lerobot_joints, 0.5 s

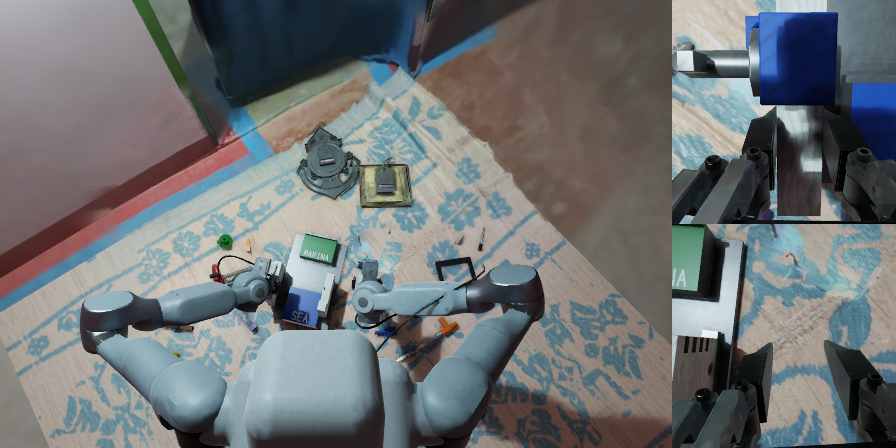R joints -4 51 -81 110 117 11 65, 368 -115 170, 39 -3 -92, -8 -100 0, 36. L joints 12 -38 72 -101 -105 20 -44, 363 196 110, 26 -5 -96, -23 -97 -1, 25. Camera 48 -24 1555, 35 0 -94, 0 -100 0
{"right_j1.pos": -4.0, "right_j2.pos": 50.7, "right_j3.pos": -80.7, "right_j4.pos": 110.4, "right_j5.pos": 117.4, "right_j6.pos": 10.6, "right_j7.pos": 65.2, "right_grip.pos": 35, "left_j1.pos": 12.2, "left_j2.pos": -38.0, "left_j3.pos": 72.4, "left_j4.pos": -101.4, "left_j5.pos": -104.6, "left_j6.pos": 20.2, "left_j7.pos": -44.1, "left_grip.pos": 25}

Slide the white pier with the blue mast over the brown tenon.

{"right_j1.pos": -4.0, "right_j2.pos": 50.7, "right_j3.pos": -80.7, "right_j4.pos": 110.4, "right_j5.pos": 117.4, "right_j6.pos": 10.6, "right_j7.pos": 65.2, "right_grip.pos": 36, "left_j1.pos": 13.1, "left_j2.pos": -41.0, "left_j3.pos": 72.0, "left_j4.pos": -102.0, "left_j5.pos": -105.8, "left_j6.pos": 18.9, "left_j7.pos": -47.1, "left_grip.pos": 0}
